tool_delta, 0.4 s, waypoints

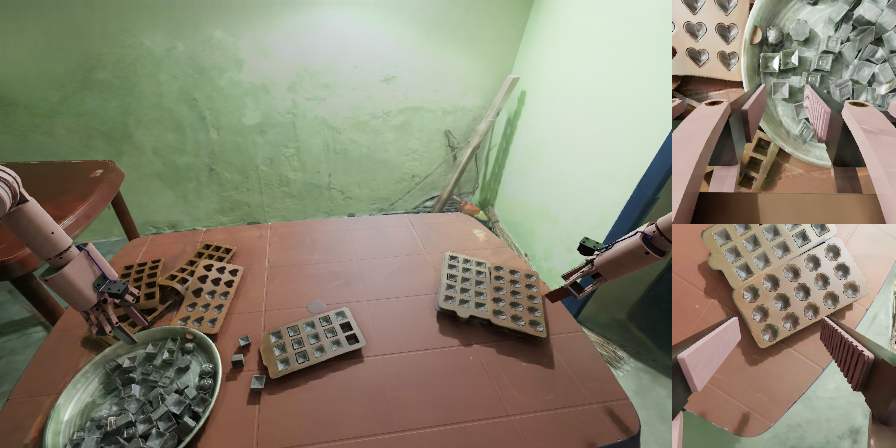R 444 478 446, -26 91 32, 77 -1 64, 69. L -395 530 389, 25 97 -1, -4 0 -100, 35. Base. Camera 618, 0 58 81, 100 0 0

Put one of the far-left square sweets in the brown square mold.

R500500500500500500501 L503491519500500501501
